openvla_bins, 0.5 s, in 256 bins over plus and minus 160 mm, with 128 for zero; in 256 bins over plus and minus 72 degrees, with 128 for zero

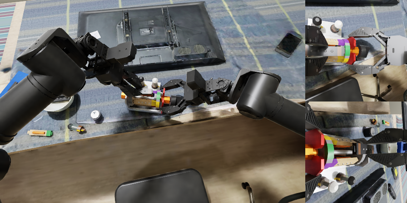R 36 -10 688, -78 15 60, 12 -91 38, 88. L -56 -44 616, 49 35 80, -10 93 -34, 21. Camera 691, 0 -39 -92

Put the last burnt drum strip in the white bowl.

128 128 128 128 128 128 113 43 124 117 129 119 122 0
